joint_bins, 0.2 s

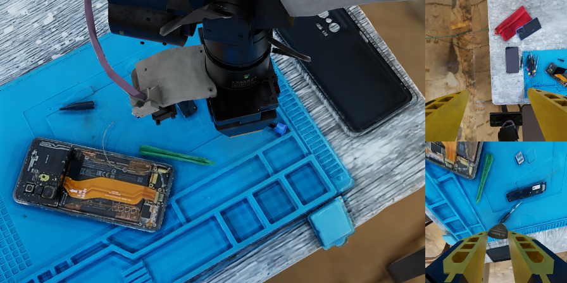R joints 48 118 94 -67 0 -25, 260 -115 68, -1 -2 -100, 96 -29 -1, 32. L joints 13 78 98 -84 6 12, 275 443 307, 46 -1 -89, -2 -100 0, 94. Camera 56 30 667, 28 -16 -95, -50 -87 0

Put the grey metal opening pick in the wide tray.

141 130 131 127 129 169 74 128 128 128 128 128 128 255
